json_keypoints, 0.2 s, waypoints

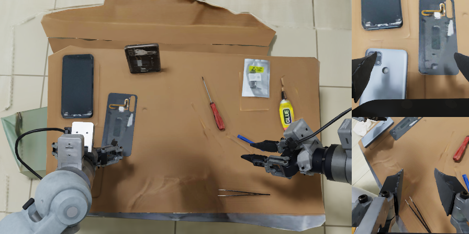R 371 -150 146, 31 75 -59, 68 -60 -41, 37. L 444 184 64, 57 -7 -82, -13 -99 -1, 92. Camera 121 22 1224, 30 -2 -95, -7 -100 0
{"right": {"points": [334.4, -240.3, 216.4, 352.1, -133.3, 157.8, 390.6, -167.5, 134.4]}, "left": {"points": [375.4, 192.3, 161.8, 436.5, 129.0, 63.0, 451.2, 239.7, 64.2]}}

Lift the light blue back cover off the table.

{"right": {"points": [343.9, -235.7, 215.4, 351.6, -127.4, 157.2, 390.5, -158.1, 131.8]}, "left": {"points": [368.6, 210.3, 161.7, 421.2, 147.2, 57.8, 437.8, 258.1, 59.4]}}
